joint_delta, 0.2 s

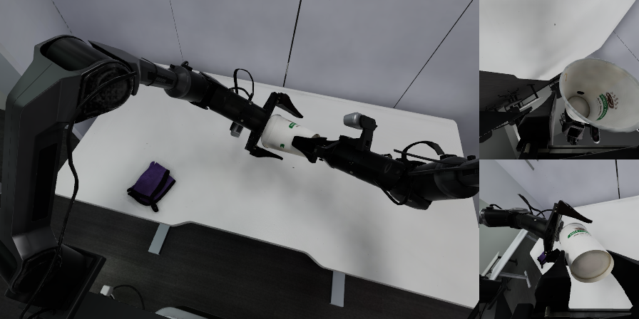R joints 10 117 -43 -59 -57 60, 370 -83 211, 46 81 -38, 51 -58 -63, 65. L joints -20 131 -81 -85 53 -16, 392 -37 189, 4 -88 -47, 85 -22 49, 99. Camera 13 -22 685, 49 13 -86, 26 -97 0

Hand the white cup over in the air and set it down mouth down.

R499498499500499493498 L511490510508507500501
